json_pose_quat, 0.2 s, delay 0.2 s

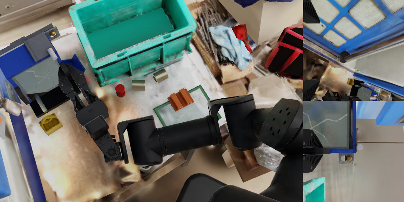R 574 -238 159, 87 -48 14, -48 -87 0, 12. L 265 227 540, 56 -11 -82, -18 -98 1, 108. Camera 178 19 1032, 16 -31 -94, -88 -47 0
{"right": {"position": [0.574, -0.238, 0.159], "rotation": [0.189, 0.635, -0.164, 0.731], "gripper": 0.012}, "left": {"position": [0.265, 0.227, 0.540], "rotation": [0.032, 0.950, -0.082, 0.298], "gripper": 0.108}}

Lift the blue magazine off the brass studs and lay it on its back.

{"right": {"position": [0.574, -0.238, 0.175], "rotation": [0.189, 0.633, -0.164, 0.733], "gripper": 0.000}}
